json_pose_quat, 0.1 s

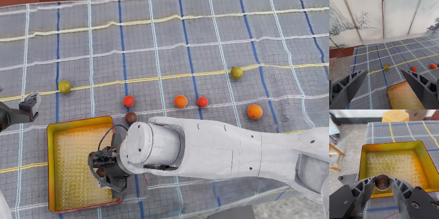R 290 145 84, 4 56 -83, 100 -8 -1, 36. L 460 301 239, 78 -21 -59, -27 -96 -1, 79. Camera 89 15 901, 40 -5 -92, -13 -99 0
{"right": {"position": [0.290, 0.145, 0.084], "rotation": [0.203, -0.704, -0.646, -0.214], "gripper": 0.036}, "left": {"position": [0.460, 0.301, 0.239], "rotation": [0.056, 0.883, -0.125, 0.450], "gripper": 0.079}}

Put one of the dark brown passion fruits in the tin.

{"right": {"position": [0.293, 0.171, 0.050], "rotation": [0.211, -0.676, -0.673, -0.212], "gripper": 0.032}}
